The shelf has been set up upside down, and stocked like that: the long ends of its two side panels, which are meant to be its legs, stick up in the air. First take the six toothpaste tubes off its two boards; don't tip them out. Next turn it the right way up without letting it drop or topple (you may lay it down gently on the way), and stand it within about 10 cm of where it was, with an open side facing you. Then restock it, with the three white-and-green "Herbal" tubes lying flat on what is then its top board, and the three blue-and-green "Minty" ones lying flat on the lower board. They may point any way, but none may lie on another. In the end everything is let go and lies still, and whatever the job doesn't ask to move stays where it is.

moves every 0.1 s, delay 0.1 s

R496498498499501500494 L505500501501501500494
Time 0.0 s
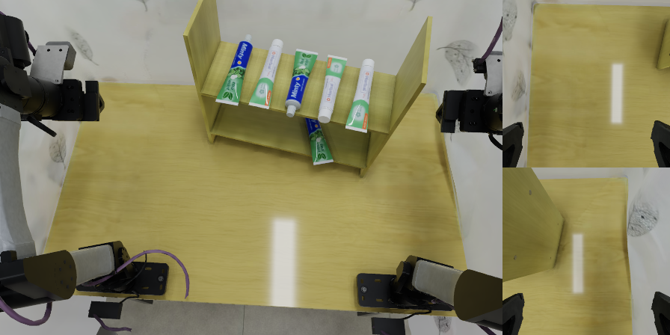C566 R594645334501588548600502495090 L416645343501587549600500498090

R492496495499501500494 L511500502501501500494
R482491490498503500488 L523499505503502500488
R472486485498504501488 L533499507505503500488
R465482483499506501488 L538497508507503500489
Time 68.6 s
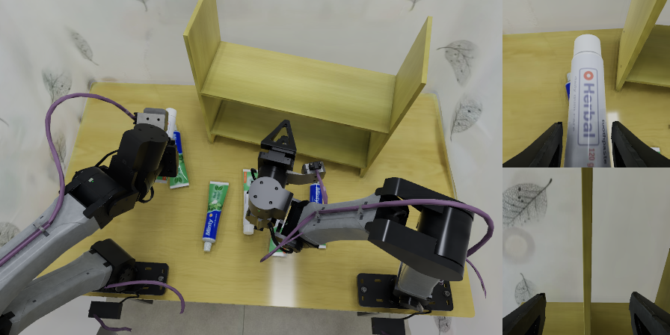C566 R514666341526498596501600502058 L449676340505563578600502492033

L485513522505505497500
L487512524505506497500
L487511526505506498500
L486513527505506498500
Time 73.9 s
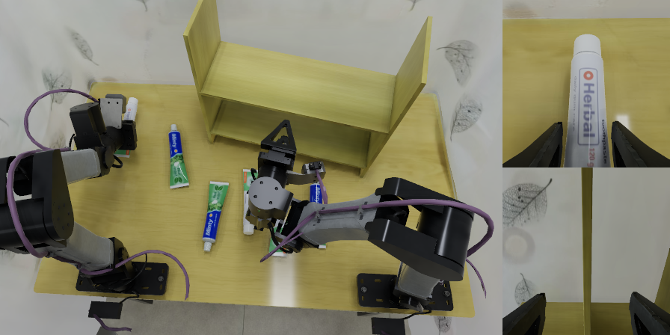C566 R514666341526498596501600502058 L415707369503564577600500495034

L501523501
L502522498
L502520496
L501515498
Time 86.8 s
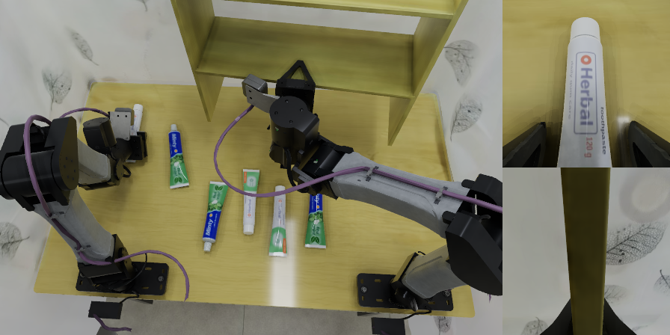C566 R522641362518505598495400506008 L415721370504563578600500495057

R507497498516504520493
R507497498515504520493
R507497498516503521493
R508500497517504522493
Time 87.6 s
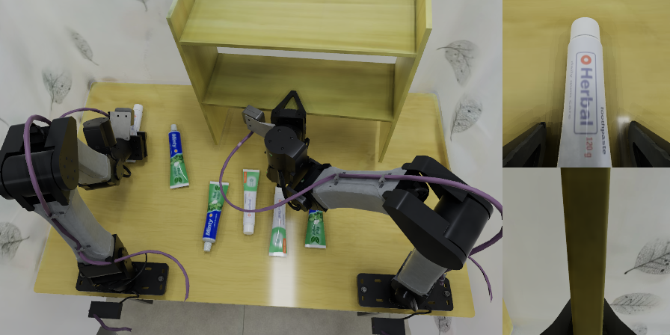C566 R521667363518507598490401509008 L415721370504563578600500495057

R510489496517504523493
R510487496517504522493
R510489495517504522493
R511495495516504520493
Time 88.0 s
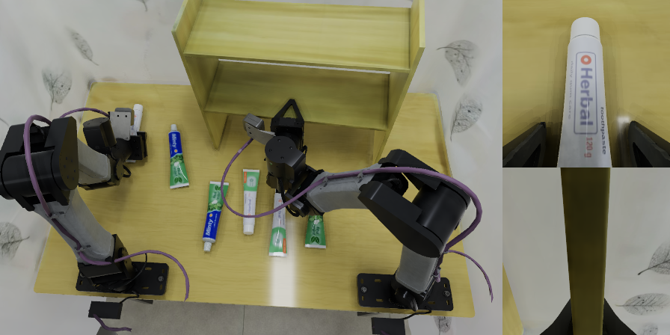C566 R520674363518505598492401507008 L415721370504563578600500495057

R512494495515504519493
R512493494513504517493
R511495494509504512493
R510499495506503507493
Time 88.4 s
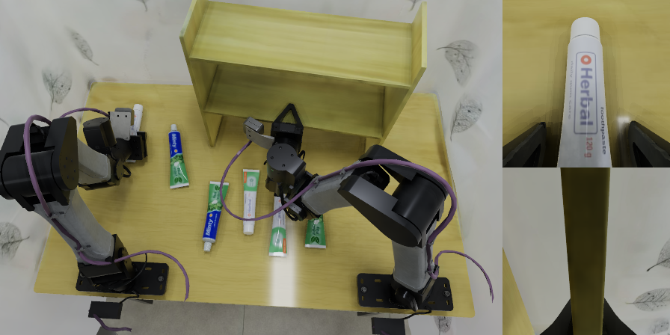C566 R520679363518503598498400503008 L415721370504563578600500495057

R509502495504503504493
R509505495502503501493
R508508495501502499493
R508507496
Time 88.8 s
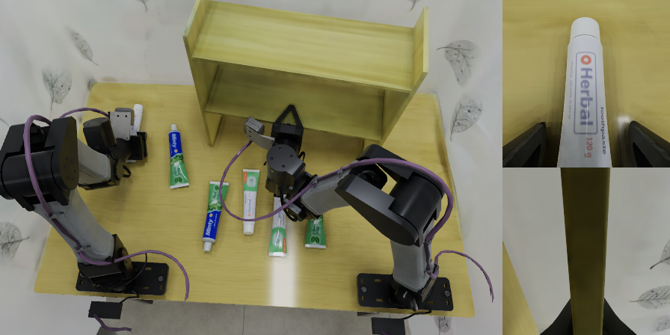C566 R521680363519503598501400503008 L415721370504563578600500495057

R508510496500502497493
R508513495499502496493
R507515495498501494493
R507518495497501493493
R508520496496502492493
R508520495496502492540
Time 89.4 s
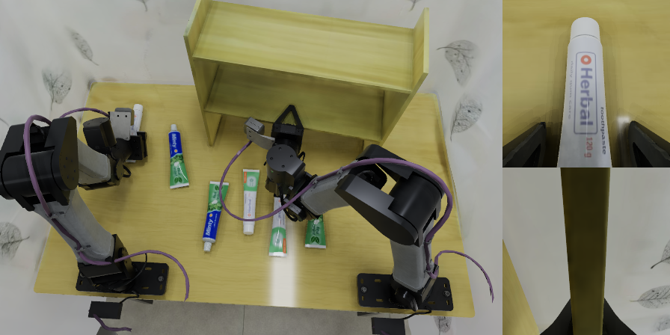C566 R521680363519503598501400503008 L415721370504563578600500495057

R508519495496502492540
R508522495496501492540
R510530494493502490540
R511535493492502489536
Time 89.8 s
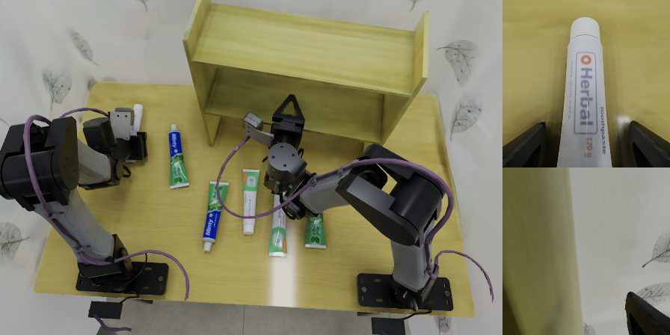C566 R520676364519499598504400498062 L415721370504563578600500495057

R511537493491502488518
R511537493491502488500
R511538493490502488500
R511538493490502488500
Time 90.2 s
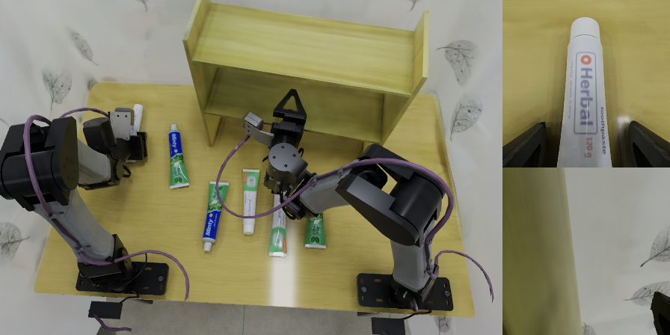C566 R520675364519498598505400497089 L415721370504563578600500495057

R511538493490502488500
R511538493490502488500
R511538493490502488500
R511538493490502488500
R510537494491501488500
R509532495492501490500
R505523497495501493500
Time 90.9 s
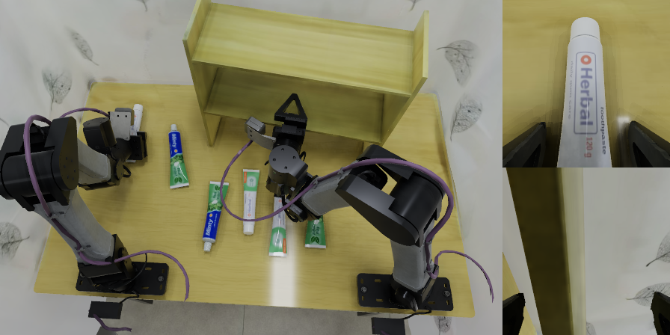C566 R521679363519501598500400501089 L415721370504563578600500495057

R503519498496501494500
R503518498496501495500
R503518498496501495500
R503518498496500495500
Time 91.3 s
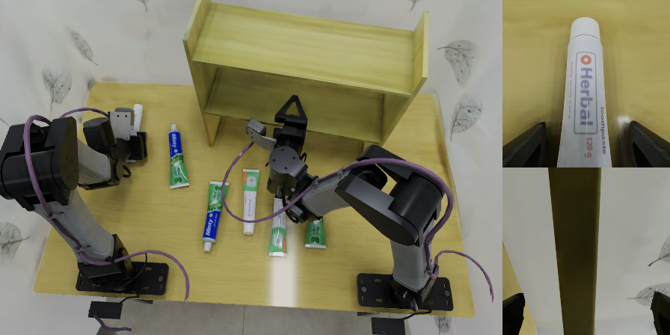C566 R522680362519502598499400502089 L415721370504563578600500495057

R502518499496500495500
R503518499496500495500
R502517498496500495500
R502517498496500495500
R502517498497500496500
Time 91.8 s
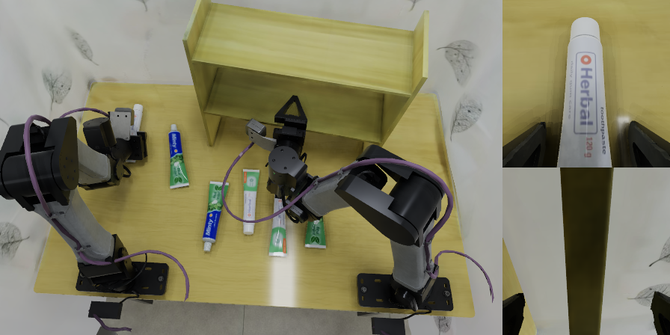C566 R522680362520502598498400503089 L415721370504563578600500495057

R502517498497500496500
R502516498497500496500
R502516498497500496500
R502516499497500496500
R503516499497500496500
R502516499497500496500
R502516498497500496500
R502516498497500496500
R502516498497500496500
R502516498497500496500
R501515493497500496500 L500500499500500500506
R500511488498500497500 L499500499500500500506
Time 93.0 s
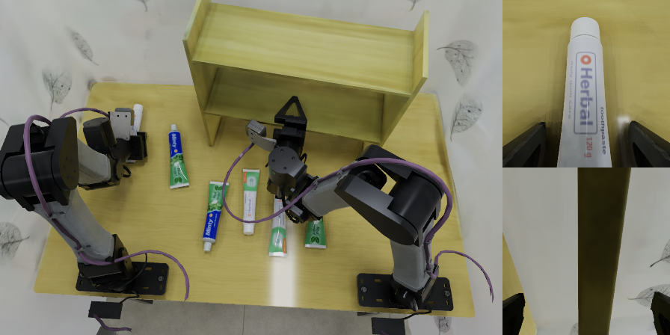C566 R522681362520503598497400504089 L415721370504563578600500495058

R497504476 L498501499
R493498466 L497502498
R492494458 L497503499
R494487457502502503500 L497504499
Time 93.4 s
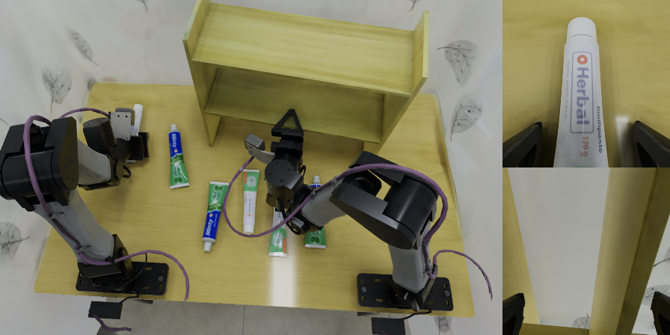C566 R520685355518505598492401507089 L416721370505563578600500494062

R497486463501503508500 L497504499500500501494
R498491470500503511500 L497504499500500501494
R499498477499503514494 L497504499500500500488
R499505481498503515494 L498504500500500500488
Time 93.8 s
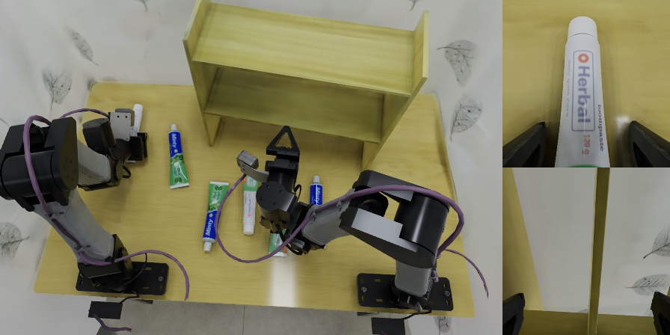C566 R517682343517505598499400506088 L416721370505563578600500494055

R498508482497503516488 L498504500500500500488
R496506483497502518488 L499503500500500500488
R494503483498502519488 L499497500500499500488
R494503484498503519488 L499490500500499500488
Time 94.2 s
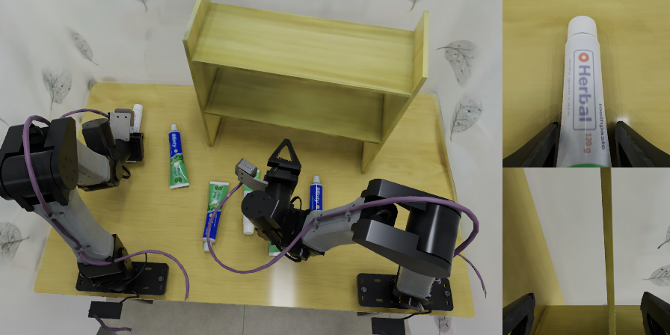C566 R515685338517511598514401509072 L415721369505563578600500494038

R495504484497503518488 L499477498500499501488
R496503484497503518490 L499465499501499501494
R498502483498503517495 L502453498503500501494
R498502484498504517500 L504449496504501502494
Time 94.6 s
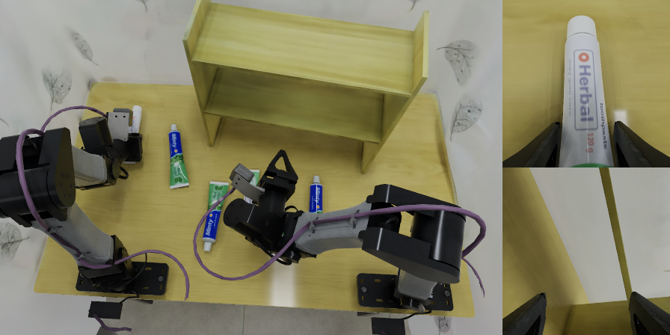C566 R512687334515517597531406512057 L416717366506566575600499494036

R500500487499503513500 L505459497503501501504
R499501486498503514500 L511467491502503501500
R498504484497503514500 L517472486502504501500
R494505481496503517500 L521469483503505501500
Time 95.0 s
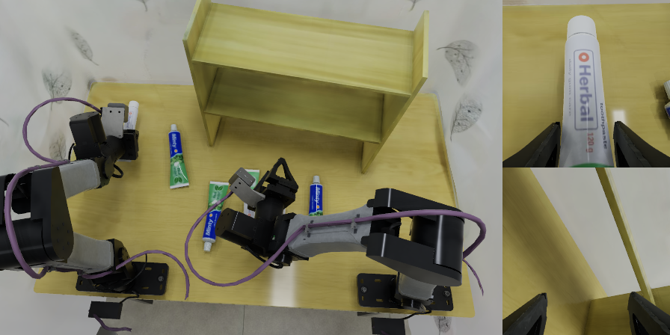C566 R511688330515521597546412512056 L418706362507566575600499492036

R492508480496504519500 L523467481504505501500
R496513480495504517500 L522467481503504501500
R498513480495505516500 L522468480502504501500
R499511482495504514500 L518471482501503501500
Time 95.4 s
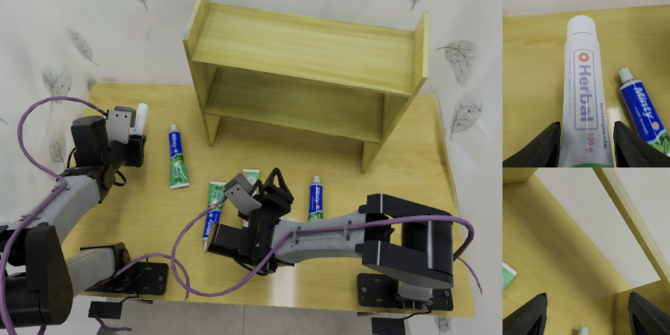C566 R507690324512527596564424513056 L427697354513565575599499484036

R498509483495505514500 L518469483501502501500
R498508483495505514500 L519465485502502502500
R496509483495505514500 L520456488504503501500
R499507486496504509500 L512458497506501501500
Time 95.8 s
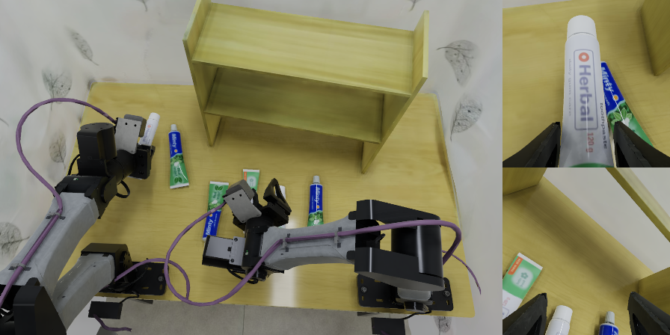C566 R504692319510533594577438513056 L435692344518568571597498477036

R499507486496504509500 L512457498506500501500
R498507486496504510500 L515457497505500501500
R496507483496504512500 L520450494506502500500
R497505486497503508500 L513453500508500500500
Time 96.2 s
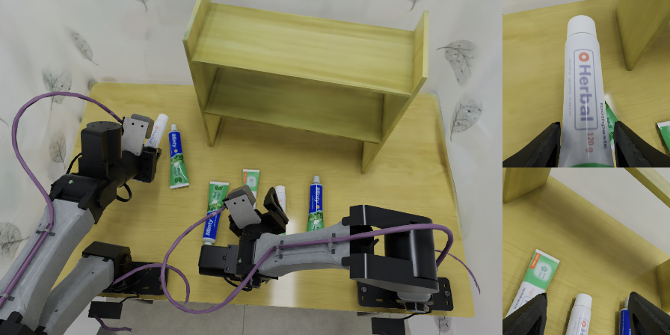C566 R502695315509538592586450513056 L441685339522569569596498471037

R497506486497504508500 L511453501508499500500
R497506486496505509500 L513453500507499500500
R496507484495506511500 L519446498507501499500
R499505487496504507500 L514451503508499498500
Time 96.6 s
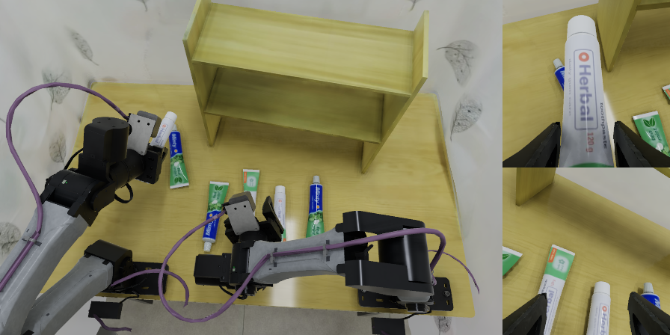C566 R500696311506542591592463511056 L447675335525570567594499466037

R499506486496505507500 L512452504508499498500
R499507485496505508500 L513453503506499499500
R496507483496506510500 L519446502507500499500
R499505486497505506500 L514451505508499498500
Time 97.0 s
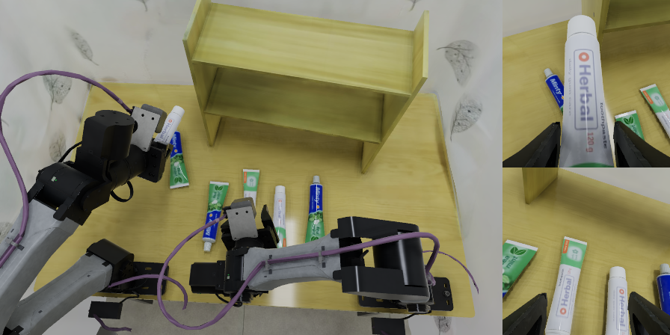C566 R498698308505546589596474508056 L452667333528569567593499463037

R499505487496505506500 L512453506508498498500
R500506486496506507500 L512454506506498498500
R499507484495506508500 L518444505508500498500
R500505487497505505500 L515450507509500497500
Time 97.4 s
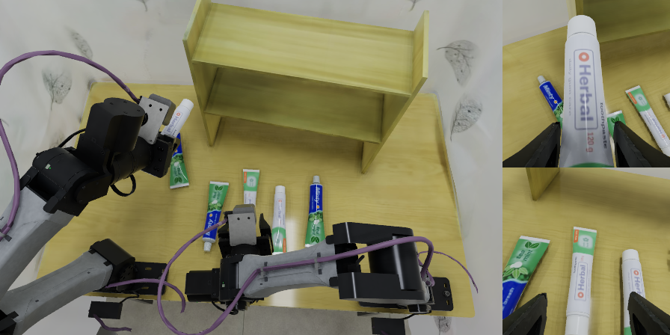C566 R495700303503550586599489503056 L458656331530570565591499458037

R501506490497504503500 L513452507508499497500
R502506492498504502500 L513454507507499497500
R502506493498504502500 L516449508507500497500
R502505493498503501500 L514453508508499496500
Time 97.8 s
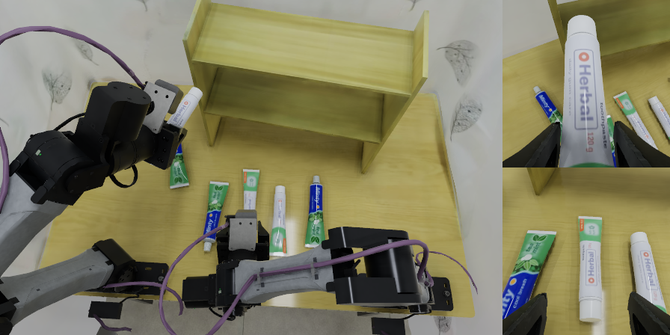C566 R493702301502554584600499498056 L463645330533569564589500454037

R502507498 L510458508507498496500
R503508503499501498500 L508464507507498497500
R503510505 L508466508507498497500
R504510506500500497500 L508467508507499497500
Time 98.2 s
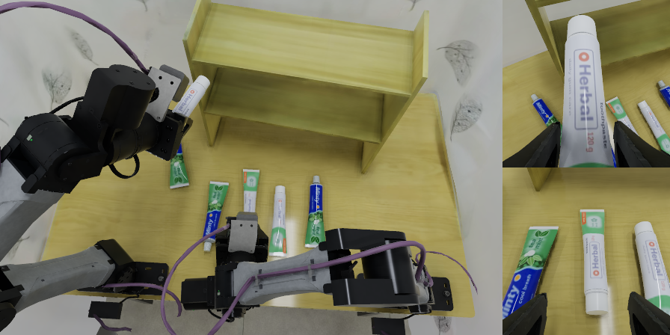C566 R492704300501555583600504496056 L467637330535569564588499452037

R506511507500500495500 L507469508507498496500
R508511506500500494500 L506470509508498496500
R507508504500500493500 L505475508508498496500
R508509505501499493500 L505474509508498496500
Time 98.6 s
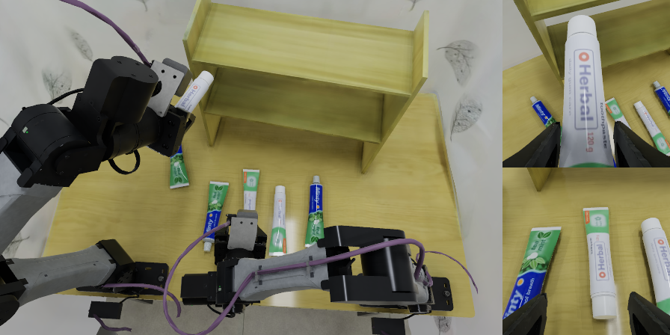C566 R491705301500556583600507495056 L468634330536569563587499451037

R508509506501499492500 L506473509508498496500
R509510508501499493500 L507470510508498496500
R509509507501499492500 L506472510508498495500
R509507504501499492500 L504476510508497495500
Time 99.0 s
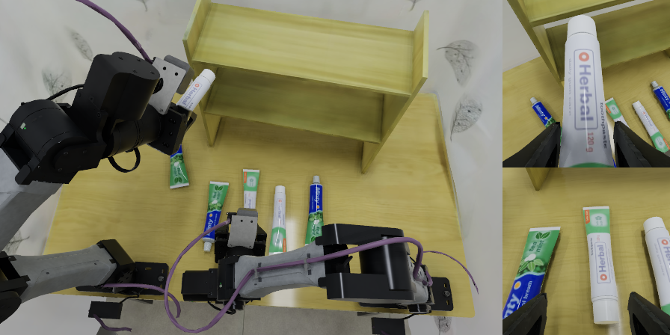C566 R491707303500556583600508494056 L469632330536569563587500450037

R508505502501499492500 L503479509508497496500
R508504501501499492500 L503479509508497496500
R508504501501499492500 L504479509508497495500
R508503501501499493500 L504479510508497495500
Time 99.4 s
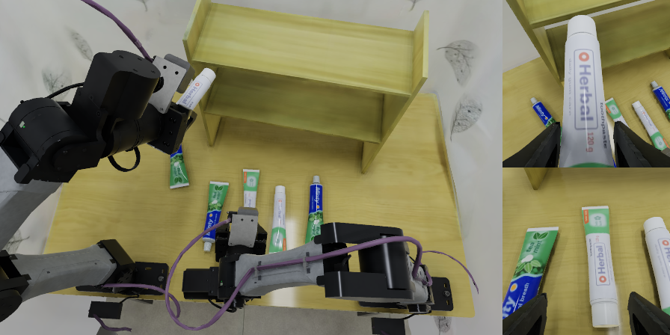C566 R492708303500556583600508494056 L469632330536569563587500450037

R508503501501499493500 L504478510508497495500
R508503501501499493500 L504479510508498495500
R508503501501499492500 L504478510508498495500
R508503501501499492500 L504478510508498495500
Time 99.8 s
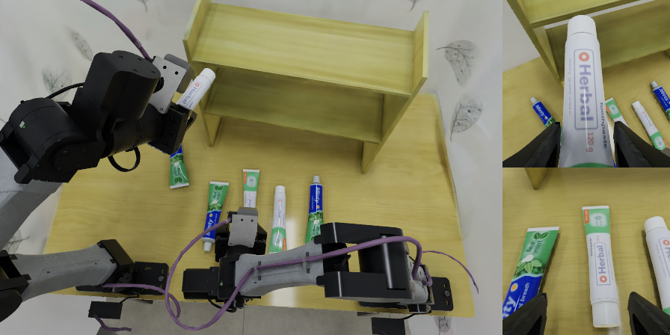C566 R491708303500556583600508494056 L469632330536569563587500451037

R508503501501499493500 L504478510508498495500
R508502501501499493500 L504478510508497495500
R508502501501499493500 L504478510508497495500
R508502501501499493500 L503481509508498496500
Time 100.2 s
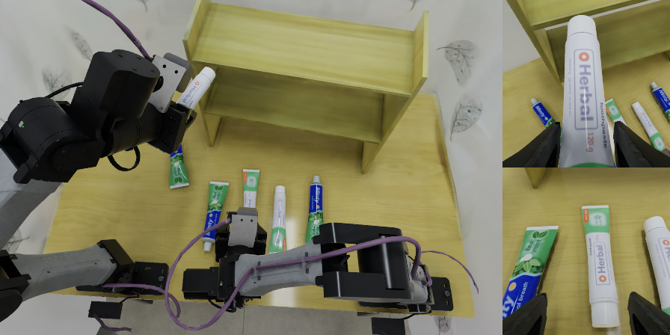C566 R492708303501556583600507495056 L470631330536569563587500451037

R508502501501499494500 L504483509507498496500
R508502501501499494500 L504484508507498496500
R508502501501499494500 L504484508507498496500
R507501501501499494500 L504484508507498496500
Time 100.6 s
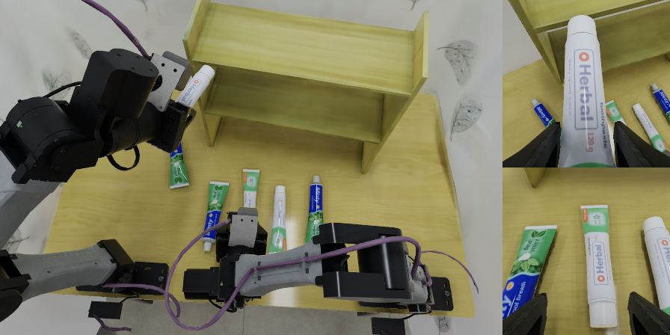C566 R492708303501556583600506495056 L469630330536568564587500451037

R506500501501499495500 L504484508507498496500
R506500501501499495500 L504484508506498496500
R506500501501499495500 L504485507506499496500
R506500501501500495500 L503486507505499496500
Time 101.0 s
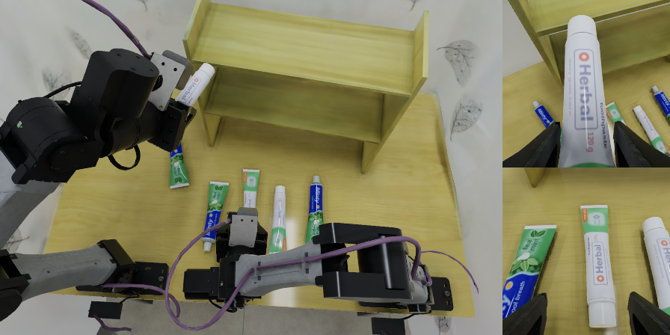C566 R492708303501556583600505495056 L470630330536567565587501451037

R506501501501500495500 L503487507505499496500
R506501501501500495500 L503488506505499496500
R506500501501500495500 L503488506505499497500
R506500501501499495500 L503488506504499497500
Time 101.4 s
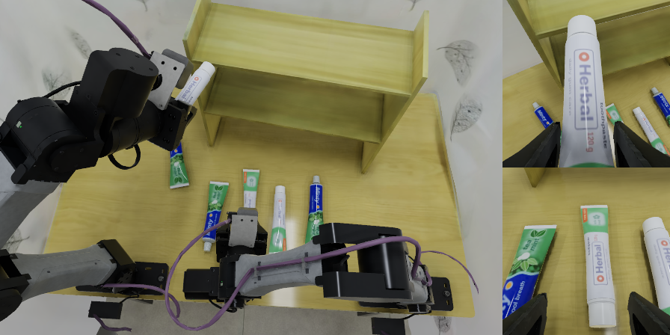C566 R492708303501556583600505495056 L470629331536567565587500451037

R506500501501499495500 L502489506504499497500
R506500501501500495500 L502489506504499497500
R506500501501500495500 L502489506504499497500
R506500501501500495500 L503489505504499497500
R507502503501499495500 L505487509504499497500
R508504506501499495500 L507485513504499497500
R510509512501499495500 L512483524504499497500
R510512517501499496500 L516484532504499497500
R509517522501498497500 L520486539504499497500
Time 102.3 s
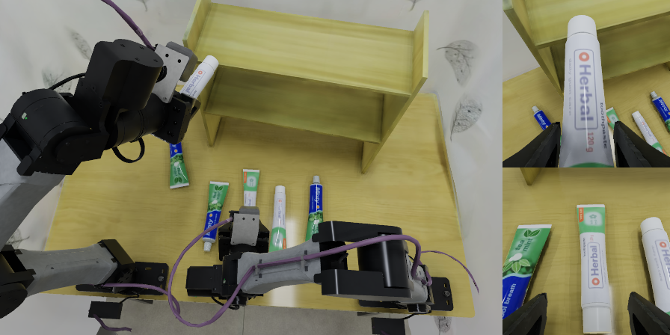C566 R494710305502556583600504495056 L472628334536567565588500452037

R506521524501498498500 L523488542505501497500
R502523521501497498500 L524488543505501496500
R498525517501497499500 L524487544506501496500
R498525511501497498500 L524486544506501496500
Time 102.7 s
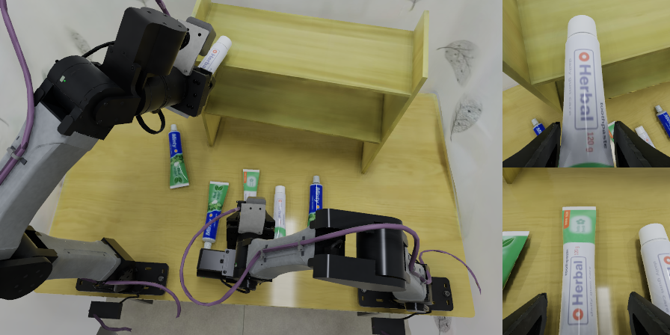C566 R497717313503556583600503495056 L478628346534568565588501453037

R499522507 L524486545506502496500
R499515503 L524486545506502496500
R500510501 L523487545506501496500
R501508500500499498494 L523492544505501496500
